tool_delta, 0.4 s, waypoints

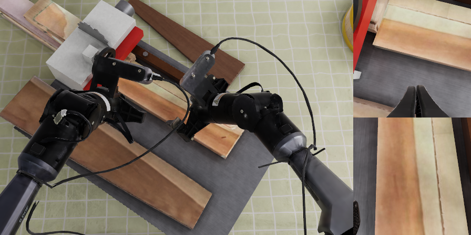R 17 790 324, -53 78 34, 57 3 82, 92. L -116 734 310, 16 88 45, 94 0 -33, 0. Camera 934, 0 93 36, 100 0 0

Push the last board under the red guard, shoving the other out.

R430503444499477498499 L492543516499491496500
